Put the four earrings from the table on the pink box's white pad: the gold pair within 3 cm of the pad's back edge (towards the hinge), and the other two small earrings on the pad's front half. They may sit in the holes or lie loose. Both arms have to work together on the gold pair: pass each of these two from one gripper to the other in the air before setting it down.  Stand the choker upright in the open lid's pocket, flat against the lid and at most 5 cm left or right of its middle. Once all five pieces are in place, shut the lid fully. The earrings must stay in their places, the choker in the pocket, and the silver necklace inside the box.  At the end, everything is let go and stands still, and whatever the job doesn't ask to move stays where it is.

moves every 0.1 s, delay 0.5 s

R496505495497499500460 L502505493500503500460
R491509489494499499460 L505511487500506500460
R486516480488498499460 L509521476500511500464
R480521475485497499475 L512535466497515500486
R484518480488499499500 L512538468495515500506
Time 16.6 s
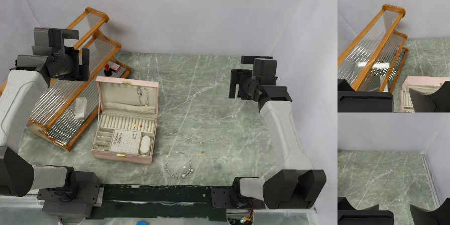C559 R573676383502567575600499499074 L426659381508569572600499491073

R484519480487499498500 L513537468495516501500
R484523477485499497500 L514538467497517501500
R484524478484499497500 L513537467497517501500
R483525478484500498500 L514538466496518500500
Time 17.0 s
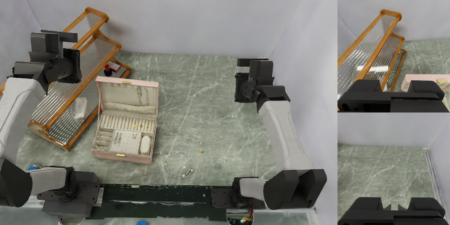C559 R568680376499575566600498504013 L428661375514566574598499482024

R482526476483500497500 L515539465496518500500
R483524478485500498500 L514538466496517500500
R483525477484500497500 L513538465497517500500
R483527474483500497500 L514539464497518500500
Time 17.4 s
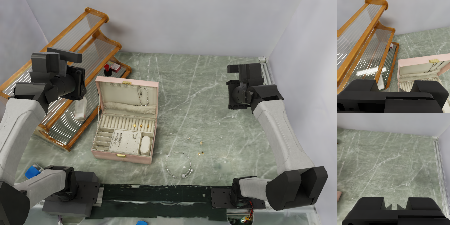C559 R563684369497582556600498508011 L431668367523565572595499470023

R483527474483499497500 L513539465496517501500
R483528473483499497500 L513540464496518501500
R483530470481499497500 L513541462495518501500
R484531469481499497500 L513540463495518500500
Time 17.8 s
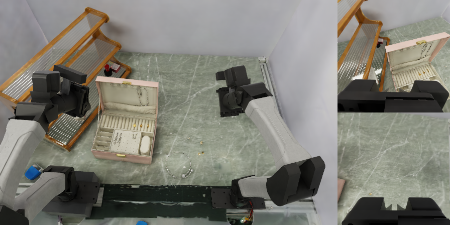C559 R556691361497591541599498511011 L435676356536564568588500453023

R486530470482500497500 L513536467496516500500
R488528471483500497500 L511533471496514500500
R490526473484500497500 L509530474495512500500
R493524475485500497500 L508527478495510500500
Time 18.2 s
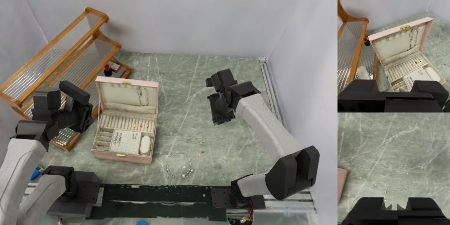C559 R549696355498596529599498515011 L438684346546564562580501440023

R495521476486500497500 L507526480495509500500
R498519479488500497500 L506524482494507500500
R498518480489500497500 L505523484494506500500
R499518480489499497500 L504522484494506501500
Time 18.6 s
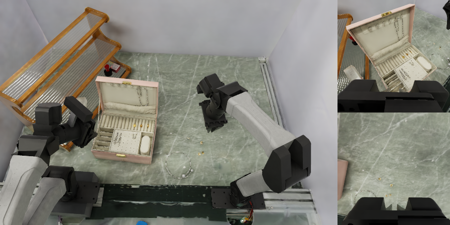C559 R545700351498598519599498516011 L440689340552562558573502432023

R499518480489499497500 L504523483494506501500
R500518479488499497500 L504523483494506501500
R500518480489500496500 L504522485494505500500
R501516482490500496500 L503520487494504500500
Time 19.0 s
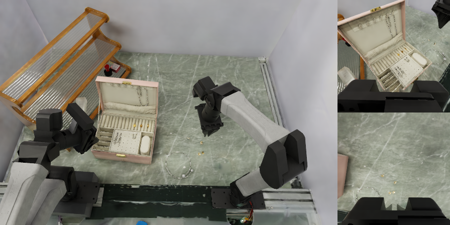C559 R543702349498599514599499517011 L442691337556562555569502428023

R503515483491500497500 L503518489494503500500
R504513485492500497500 L502518489494503500500
R505513485492500497500 L502518490493503500500
R505512486492500497500 L501518490493502500500
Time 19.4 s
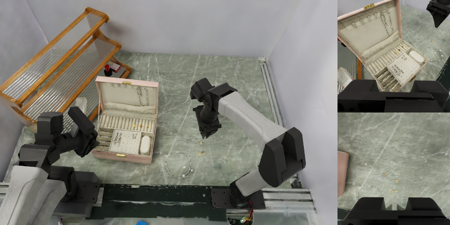C559 R541704347498599510598500518011 L442693335557562553566503425023

R505512486492500497500 L501514492495501501500
R503510489494500497500 L500508495497501501500
R502506494497500498500 L499504498
R500503497 L498502500
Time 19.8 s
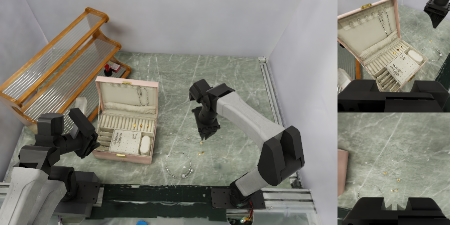C559 R541705346498600509598500518011 L443694334559562552565502424023

hold
hold
hold
hold
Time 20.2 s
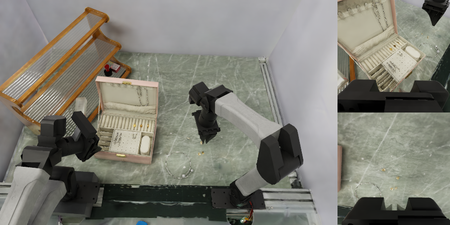C559 R542707343501600503598499518011 L443697332559564548563500423023

R502503499500497500500
R502505499500493500500
R503509499500487500500
R503512501501481501500
R504515501501476501500
R504516500501474501500
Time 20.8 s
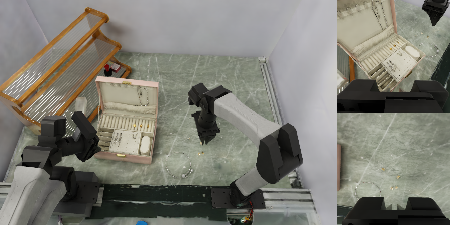C559 R542708342501600502598498518011 L443697332559565548563499422023

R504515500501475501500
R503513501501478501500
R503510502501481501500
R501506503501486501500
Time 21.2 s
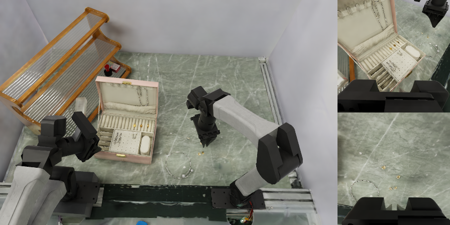C559 R543712341502600501595498530011 L443697332559565548563500422023

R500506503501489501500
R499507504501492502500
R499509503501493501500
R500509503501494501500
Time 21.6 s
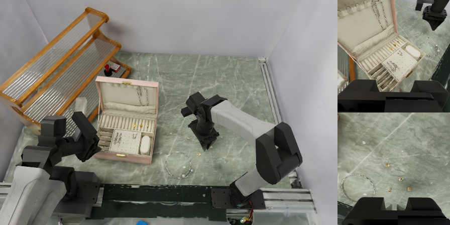C559 R544717340501600501587498549011 L443697332559565548563500423023

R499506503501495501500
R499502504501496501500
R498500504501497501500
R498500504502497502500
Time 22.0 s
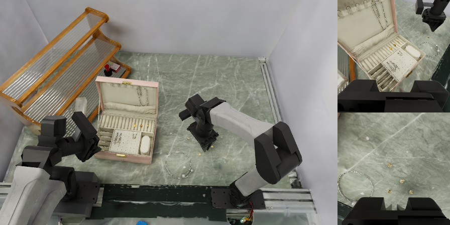C559 R544719340501600501583499555011 L443697332559565548563500423023

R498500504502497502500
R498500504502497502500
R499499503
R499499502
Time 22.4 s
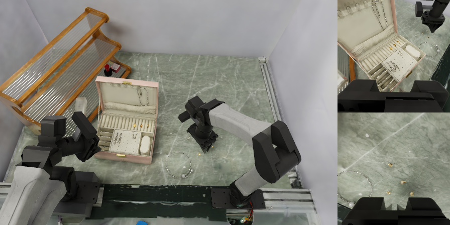C559 R545721340501600500582499557011 L443697332559565548563500423023

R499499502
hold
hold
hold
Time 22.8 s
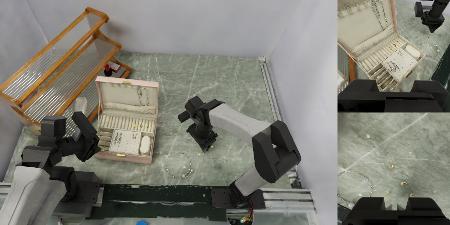C559 R544721340500600501581499559011 L443697332559565548563500423023

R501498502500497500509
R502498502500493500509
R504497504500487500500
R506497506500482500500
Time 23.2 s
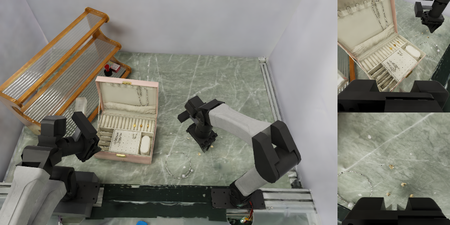C559 R544721341500600502581499559011 L443697332559565548563500423023

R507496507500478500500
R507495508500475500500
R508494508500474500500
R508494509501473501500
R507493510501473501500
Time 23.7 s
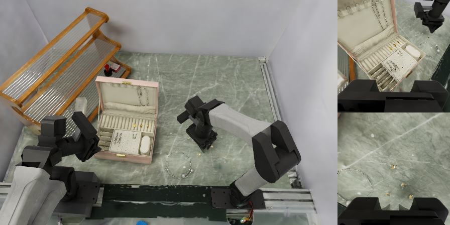C559 R545721341499600502574499567020 L443697332559565548563500423023

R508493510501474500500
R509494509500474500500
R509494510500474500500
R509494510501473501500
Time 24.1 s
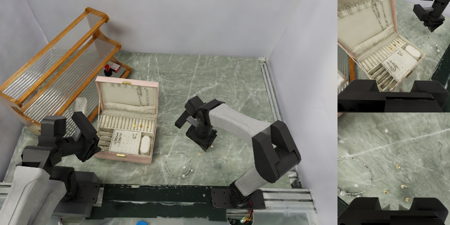C559 R547721343498600501552500586020 L443697332559565548563500423023

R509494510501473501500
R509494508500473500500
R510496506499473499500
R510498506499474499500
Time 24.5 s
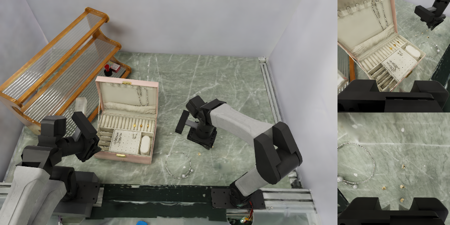C559 R549720345498600500531500595020 L443697332559565548563500423023

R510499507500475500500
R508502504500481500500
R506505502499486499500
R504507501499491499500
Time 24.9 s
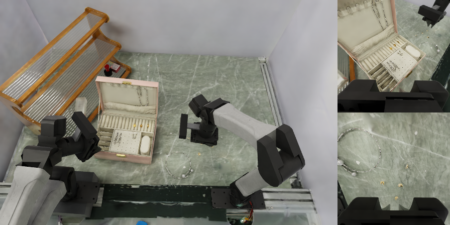C559 R550719348497600500504500600020 L443697332559565548563500423023

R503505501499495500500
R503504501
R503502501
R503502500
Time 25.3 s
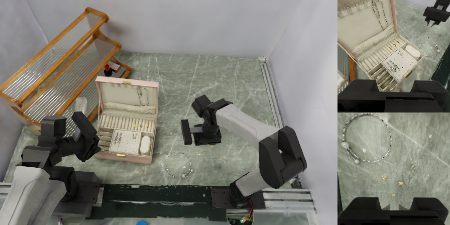C559 R552719349497600500483500598020 L443697332559565548563500423023

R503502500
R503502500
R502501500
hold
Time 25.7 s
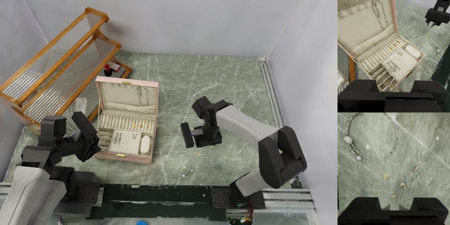C559 R553720349497600499478500597020 L443697332559565548563500423023

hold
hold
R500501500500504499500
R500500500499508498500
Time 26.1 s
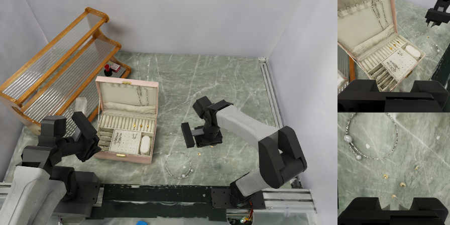C559 R553720349497600499478500598020 L443697332559565548563500423023

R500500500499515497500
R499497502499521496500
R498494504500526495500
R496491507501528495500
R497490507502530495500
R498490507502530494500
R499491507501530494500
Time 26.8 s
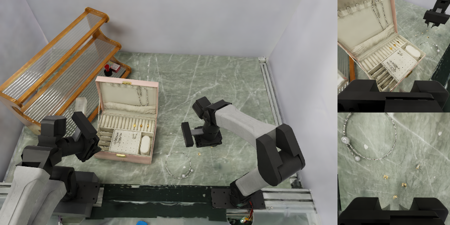C559 R553722348499600495490505599020 L443697332559565548563500423023

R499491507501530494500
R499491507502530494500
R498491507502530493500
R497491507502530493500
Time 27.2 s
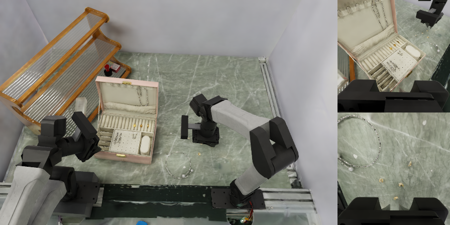C559 R553722348502600493513507599020 L443697332559565548563500423023

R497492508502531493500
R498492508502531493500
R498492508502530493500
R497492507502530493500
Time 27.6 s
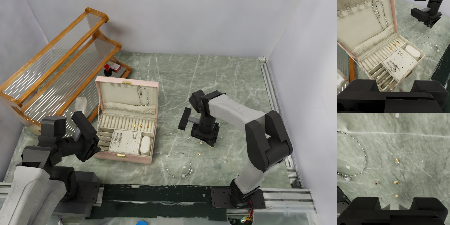C559 R553721348505599489540508591020 L443697332559565548563500423023

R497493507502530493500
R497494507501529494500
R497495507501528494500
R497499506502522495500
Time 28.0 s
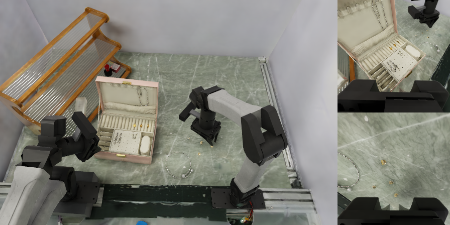C559 R553720348508599485565507576020 L443697332559565548563500423023

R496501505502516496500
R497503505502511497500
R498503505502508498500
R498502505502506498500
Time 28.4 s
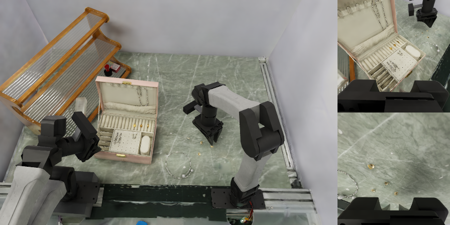C559 R553719348509598480583504555020 L443697332559565548563500423023

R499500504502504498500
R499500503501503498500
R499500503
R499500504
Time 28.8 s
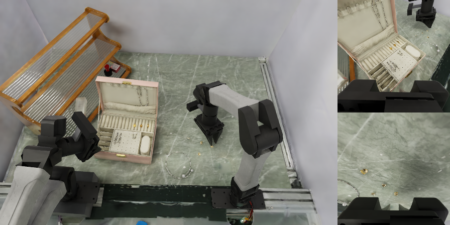C559 R553720348509597479589501545020 L443697332559565548563500423023

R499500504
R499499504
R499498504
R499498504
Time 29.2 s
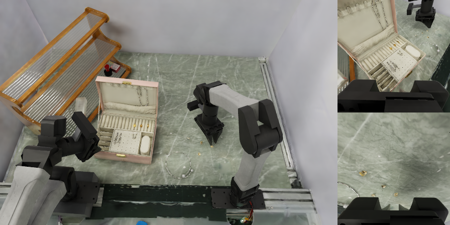C559 R553721348509597479590501543020 L443697332559565548563500423023

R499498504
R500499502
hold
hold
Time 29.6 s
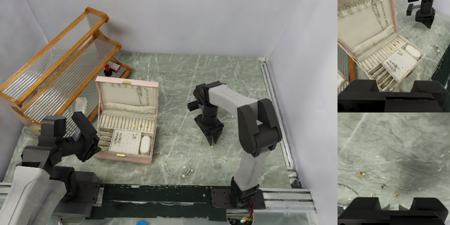C559 R553721349510597479591500541020 L443697332559565548563500423023

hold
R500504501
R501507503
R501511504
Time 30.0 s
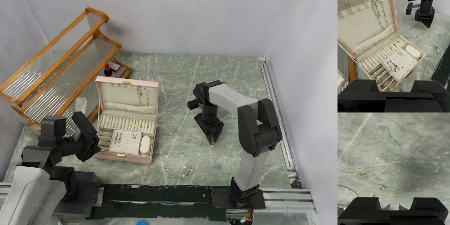C559 R553721349510597480591499541020 L443697332559565548563500423023

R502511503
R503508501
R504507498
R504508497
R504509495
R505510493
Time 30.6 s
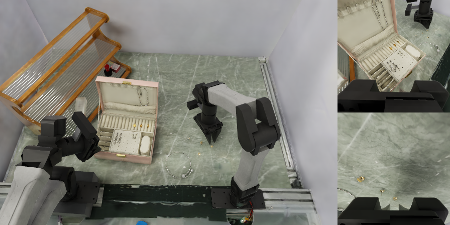C559 R552723351510598481591499541020 L443697332559565548563500423023

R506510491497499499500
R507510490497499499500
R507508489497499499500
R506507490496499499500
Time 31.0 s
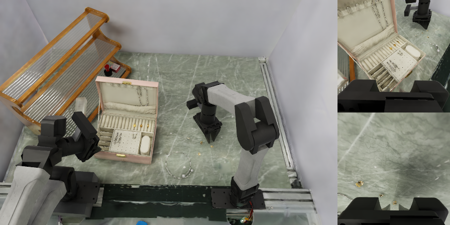C559 R552725353509598482591499541020 L443697332559565548563500423023

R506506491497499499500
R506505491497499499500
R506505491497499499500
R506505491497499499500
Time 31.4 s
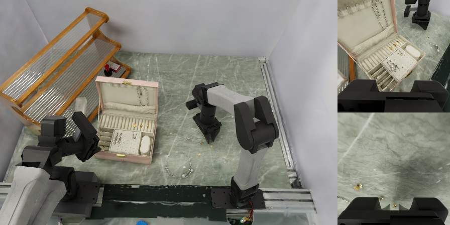C559 R552726352509598483591499541020 L443697332559565548563500423023

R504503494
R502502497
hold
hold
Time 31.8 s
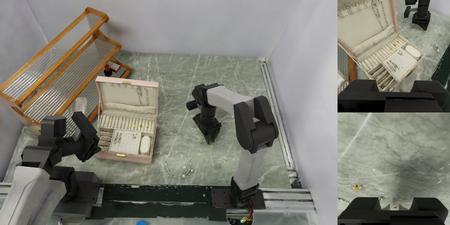C559 R552727352509598482591499541020 L443697332559565548563500423023

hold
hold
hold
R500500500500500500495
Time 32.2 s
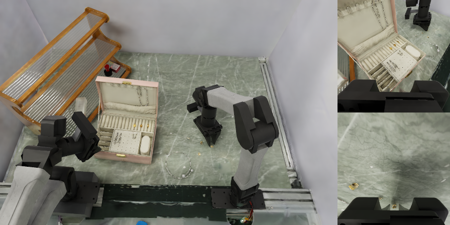C559 R553728350510597480591499542020 L443697332559565548563500423023

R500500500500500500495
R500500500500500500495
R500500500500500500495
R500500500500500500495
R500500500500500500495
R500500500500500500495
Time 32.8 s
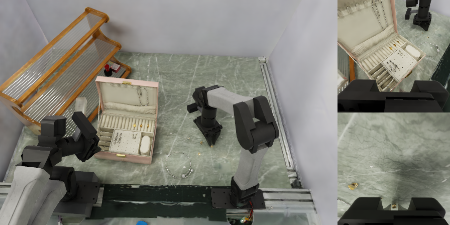C559 R553728350510597480591499542013 L443697332559565548563500423023

hold
hold
hold
R500490500500500500507 L504499501500501499500
